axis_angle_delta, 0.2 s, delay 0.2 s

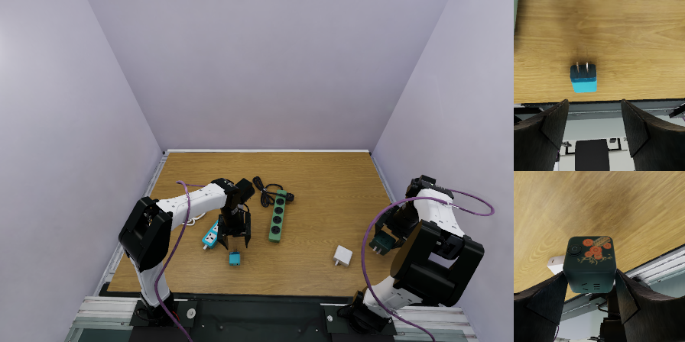R 223 -430 107, 8 -3 -100, -69 -72 -4, 57. L 208 86 73, -11 -8 -99, 9 -99 7, 65. Camera -122 -21 828, 67 5 -74, 3 -100 -3

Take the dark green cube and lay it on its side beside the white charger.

right position: -2.0 0.5 -1.5; rotation: 0.36 0.93 0.01 5.9; gripper: 4.4
left position: -1.5 1.2 -0.8; rotation: 0.70 0.71 -0.13 5.8; gripper: 6.4
